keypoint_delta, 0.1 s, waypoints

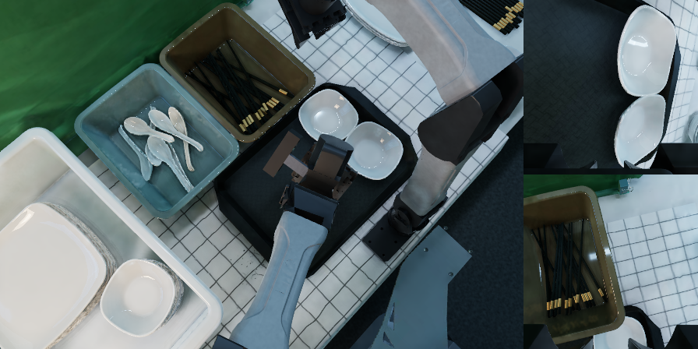R 90 559 411, -20 93 32, 86 1 51, 39. L 180 703 183, 32 80 51, 50 -60 62, 30. Camera 778, 1 97 26, 100 -1 0

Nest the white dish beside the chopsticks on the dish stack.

R500500500503500503496500498 L517505507514489503514498497
